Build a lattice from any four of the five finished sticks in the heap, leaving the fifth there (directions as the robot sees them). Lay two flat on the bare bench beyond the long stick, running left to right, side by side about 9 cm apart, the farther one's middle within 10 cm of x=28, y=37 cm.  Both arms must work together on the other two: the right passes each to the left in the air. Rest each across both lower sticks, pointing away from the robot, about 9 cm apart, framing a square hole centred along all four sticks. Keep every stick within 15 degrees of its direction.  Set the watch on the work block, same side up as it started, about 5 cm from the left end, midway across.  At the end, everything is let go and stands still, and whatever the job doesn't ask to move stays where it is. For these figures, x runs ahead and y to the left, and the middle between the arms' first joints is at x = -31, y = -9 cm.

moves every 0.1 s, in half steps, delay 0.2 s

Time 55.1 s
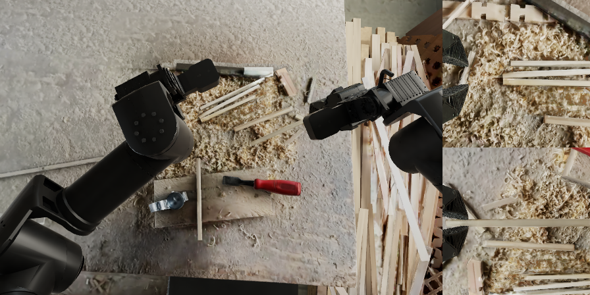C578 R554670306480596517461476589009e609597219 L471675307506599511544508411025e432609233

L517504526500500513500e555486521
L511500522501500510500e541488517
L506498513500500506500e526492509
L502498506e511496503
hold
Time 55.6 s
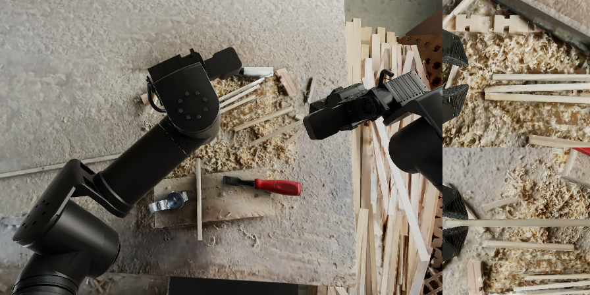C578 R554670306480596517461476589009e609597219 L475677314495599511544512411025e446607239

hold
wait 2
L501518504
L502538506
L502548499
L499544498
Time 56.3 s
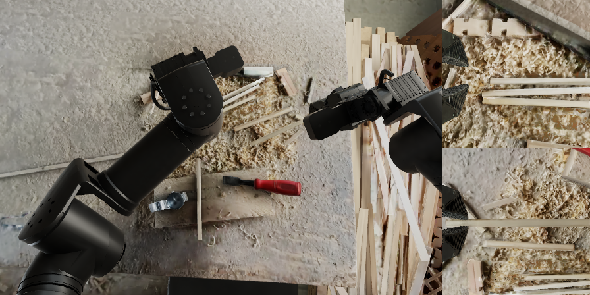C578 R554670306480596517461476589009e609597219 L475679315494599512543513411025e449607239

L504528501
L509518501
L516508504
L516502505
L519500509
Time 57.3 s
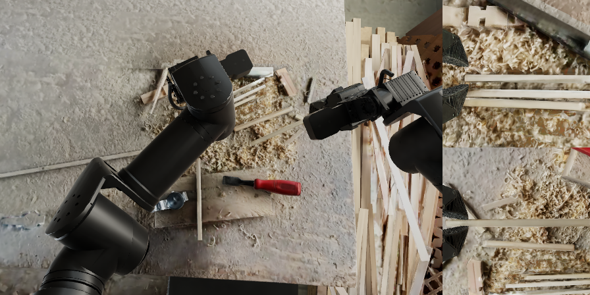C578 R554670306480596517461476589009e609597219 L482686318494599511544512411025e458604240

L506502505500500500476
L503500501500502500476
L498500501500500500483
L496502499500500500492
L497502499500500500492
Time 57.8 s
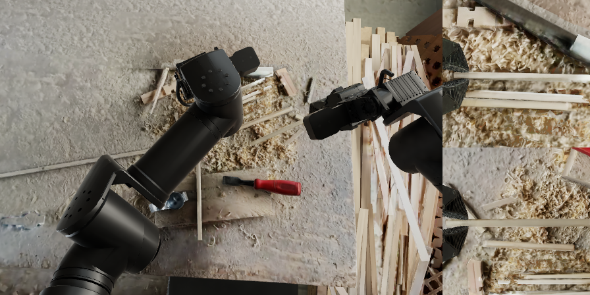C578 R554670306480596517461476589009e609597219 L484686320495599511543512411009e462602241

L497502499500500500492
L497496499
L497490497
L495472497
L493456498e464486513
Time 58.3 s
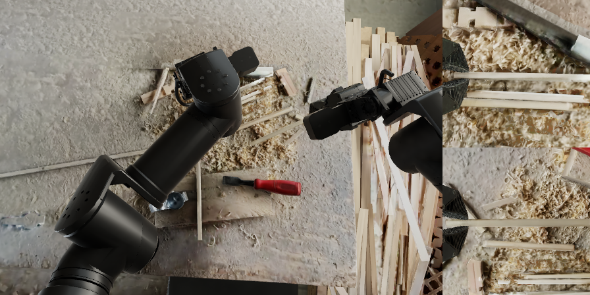C578 R554670306480596517461476589009e609597219 L484685319495599511543512411009e461602242

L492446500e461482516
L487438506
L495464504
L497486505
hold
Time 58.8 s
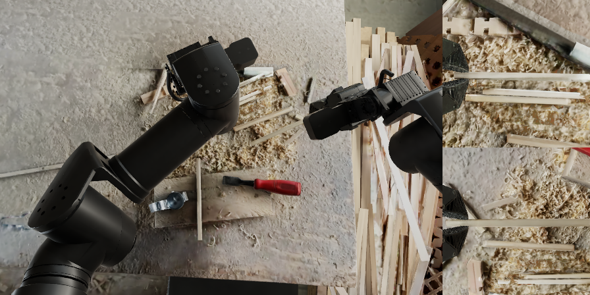C578 R554670306480596518461476589009e609597219 L483675318495599510544511411006e454600244

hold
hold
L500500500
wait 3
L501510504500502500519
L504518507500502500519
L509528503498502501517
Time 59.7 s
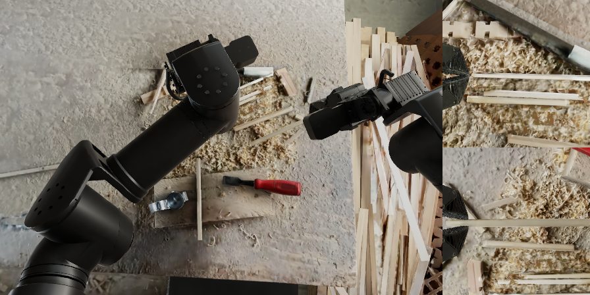C578 R554670306480596518461476589009e609597219 L482675319494599511543513411001e454600244

L512532505497504499507
L509534501
L502534499
L505532496
L505528496
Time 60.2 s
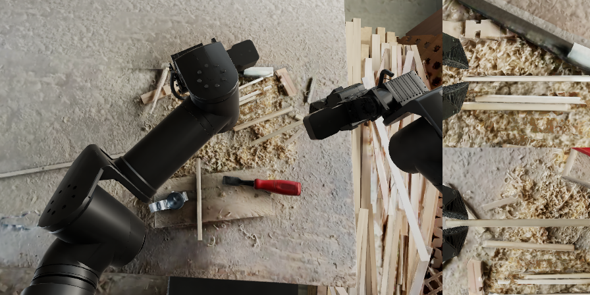C578 R554670306480596518461476589009e609597219 L483681321494599512541513410019e458600243

L505520496
L503518497
L505510496500500500481
L505506496500500500481e497494505
L503504497500500500487e495494506
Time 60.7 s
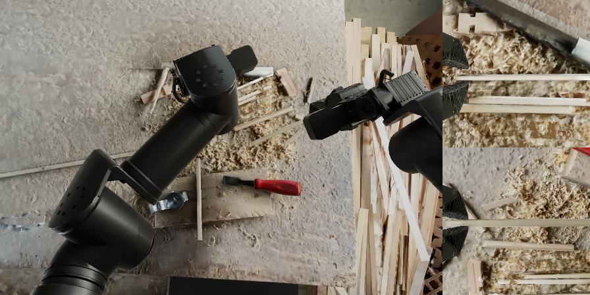C578 R554670306480596518461476589009e609597219 L483686321494599511541513410016e460601243

L499504498500502500494
L499504498500500500494
L499504498500500500494
L499498498
L499492498
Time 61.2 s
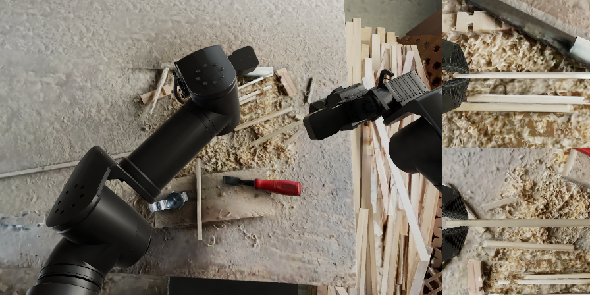C578 R554670306480596518461476589009e609597219 L484686321495599512541513410007e460600243

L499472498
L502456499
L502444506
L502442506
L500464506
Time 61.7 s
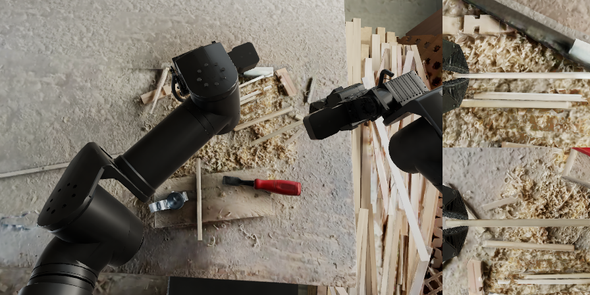C578 R554670306480596518461476589009e609597219 L484680320494599511541512410007e457599244

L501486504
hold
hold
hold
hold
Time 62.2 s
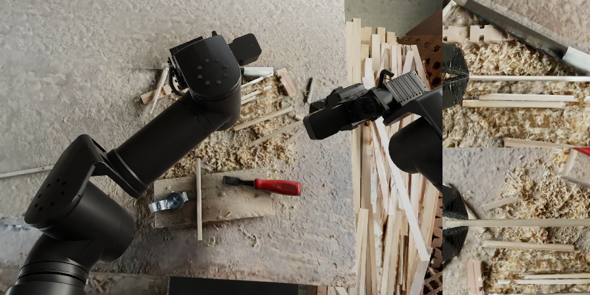C578 R554670306480596518461476589009e609597219 L484674321494599512541513410000e455597245

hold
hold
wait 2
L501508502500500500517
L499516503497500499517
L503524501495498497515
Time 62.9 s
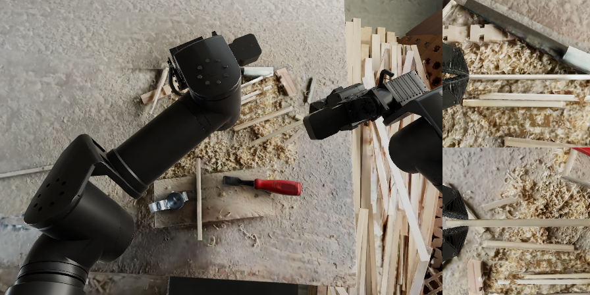C578 R554670306480596518461476589009e609597219 L483675321494599512541513410001e455597245

L502528499495498497507
L504528499
L501528497
L503524497
L503520497
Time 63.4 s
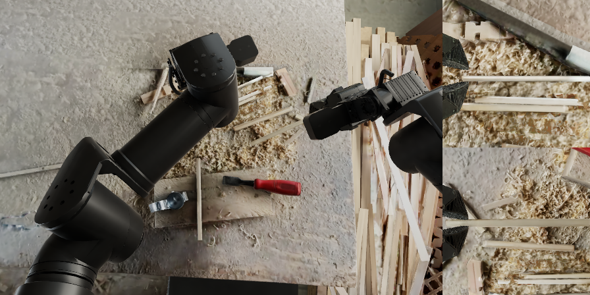C578 R554670306480596518461476589009e609597219 L483680322495599510541511410017e458597245

L503516497
L503516495e503494503
L503514495e501492504
L493508504
L495510504
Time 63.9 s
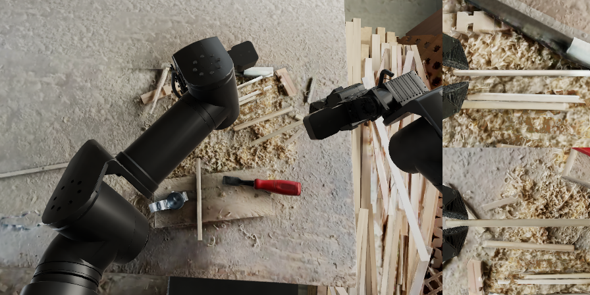C578 R554670306480596518461476589009e609597219 L484684321497600509542509409018e460597245

L502508499
L506504498497500499483
L504504499497500499483
L502500499500500500489
L502500499500500500494
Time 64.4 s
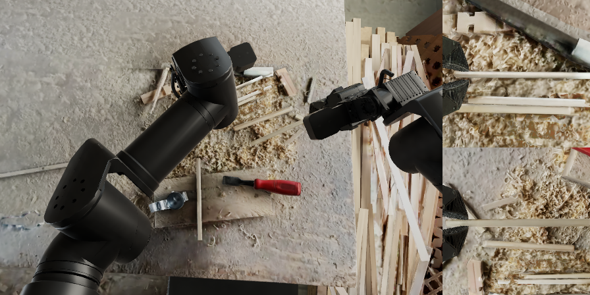C578 R554670306480596518461476589009e609597219 L483686321495600508542509410010e461597245

L502502499500500500494
L500502500500500500494
hold
hold
hold
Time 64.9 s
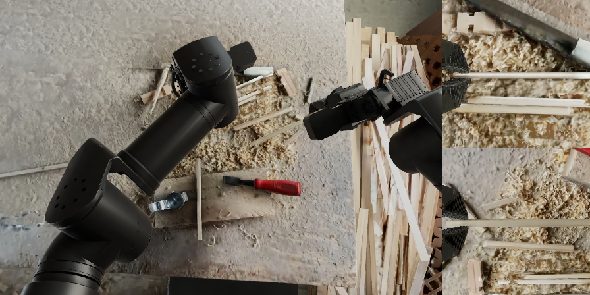C578 R554670306480596518461476589009e609597219 L483686321496600508542509410007e461596245

hold
L500498500
L499496498
L497490499
L493488498
L491484499
L492482500
L494488502
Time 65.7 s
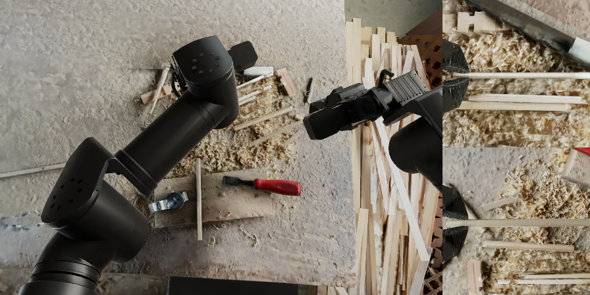C578 R554670306480596518461476589009e609597219 L484684321496600508542509409007e460597245

L497494503
L494496502
L494496502
L494498502
L496498501
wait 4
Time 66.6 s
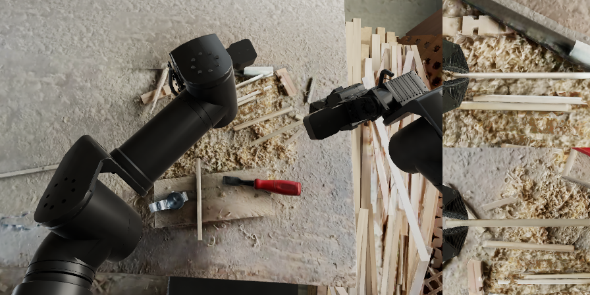C578 R554670306480596518461476589009e609597219 L483682321496600508542509410007e457596246

hold
L491482499
L484466496
L461462502502504499494
L444468501504508501494
L453484502504506501494
L456500499502508499494
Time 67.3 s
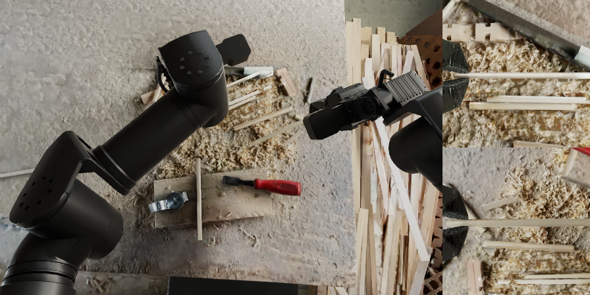C578 R554670306480596518461476589009e609597219 L478676321496600509540510409007e449596246

L445506498502512499494
L422506499503510501494
L453504498502508499494
L457504497502508499494
L446504500504510499494
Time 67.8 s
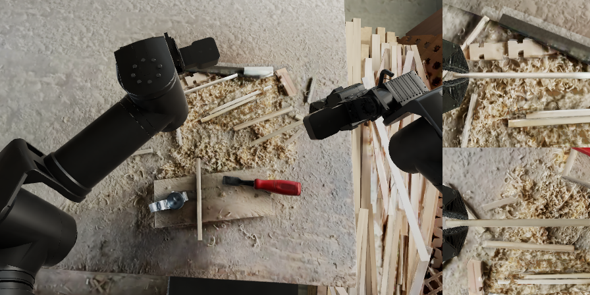C578 R554670306480596518461476589009e609597219 L462675321496599512533513407007e433596243

L423506501504510501494
L451504498502508499494
L453504498502508499494
L446504500502510499494
L423506501503510501494
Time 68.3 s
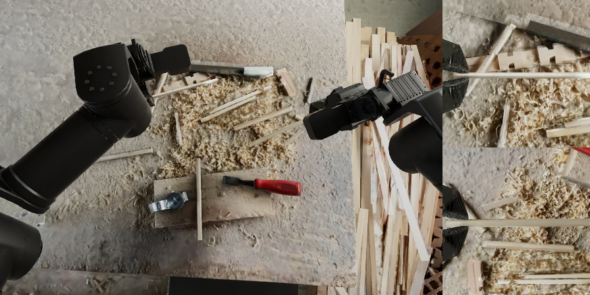C578 R554670306480596518461476589009e609597219 L449675322497599515525516404007e421596238

L452504500502508499494
L452504500504506499494
L444504501504510499494
L422504499503510501494
L448504500502506499494
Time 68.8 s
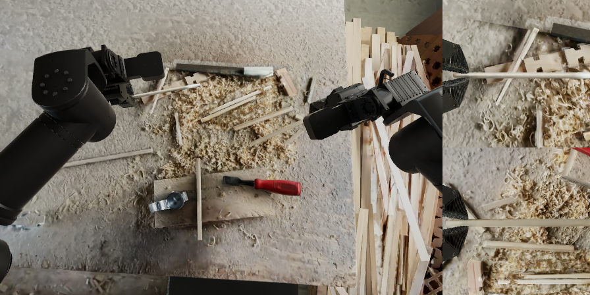C578 R554670306480596518461476589009e609597219 L435676322498598518516518403007e412594233

L448504501502506499494
L440506502504510499494
L419504502504508501494
L445504498
L449504499503506501494
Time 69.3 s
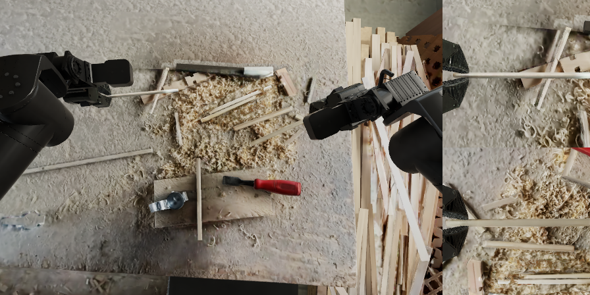C578 R554670306480596518461476589009e609597219 L419676323499598521508521403007e404592228

L442506501504512499494
L418506500504510501494
L441502499
L448506501502504499494
L442510503502510499495
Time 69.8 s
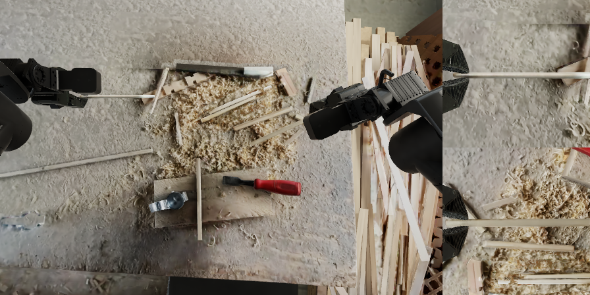C578 R554670306480596518461476589009e609597219 L404677323500597524500524403007e399589225

L430510503503508501494
L438524502
L449542503502502499494
L471544501
L481534500
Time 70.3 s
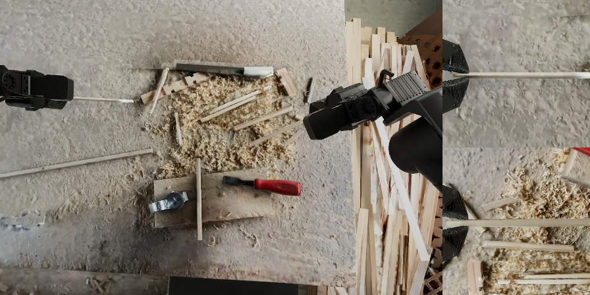C578 R554670306480596518461476589009e609597219 L390681324501596526493526404007e400588226

L494520502
L499514503
L501506504500500500517
L505504503500500500517
L504500501502500499514
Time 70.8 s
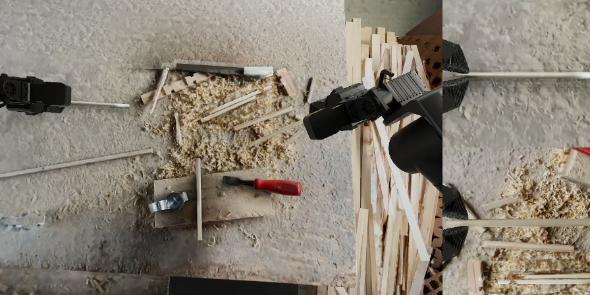C578 R554670306480596518461476589009e609597219 L386687324501597526493526404007e406590231

L504500501500500500506
L506488498
L508474500
L523448499
L536432493
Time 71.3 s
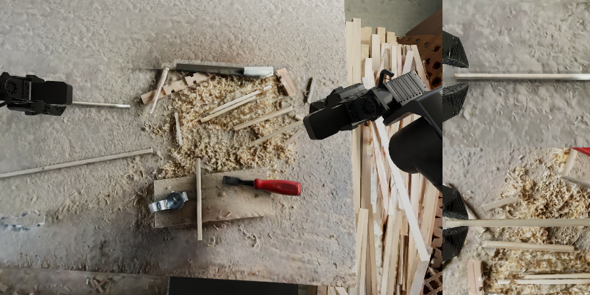C578 R554670306480596518461476589009e609597219 L386685324501597526494526404022e404590230

L551422495
L555420494
L549428495
L541434496
L525460499
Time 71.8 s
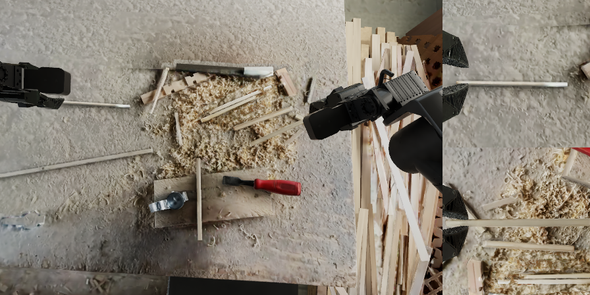C578 R554670306480596518461476589009e609597219 L395668322501597526494525403022e395584222

L511484503
hold
hold
L514502506501500496500e503502501
L549510524505496490500e515514514
L598522547509492482500e535528531
